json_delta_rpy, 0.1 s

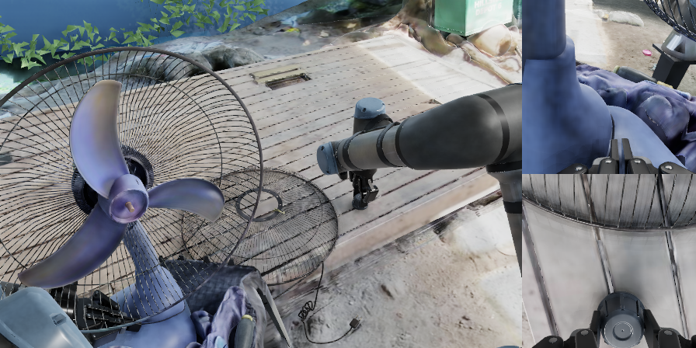R 622 -621 35, -6 -3 -100, 97 -26 -5, 41. L 476 98 208, -38 -80 -47, -93 31 21, 7. Camera -86 167 1065, 62 -39 -67, -53 -84 0

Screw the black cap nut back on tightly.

{"right": {"position": {"x": 0.1, "y": 0.0, "z": 4.6}, "grip": 0.01}, "left": {"grip": 0.07}}
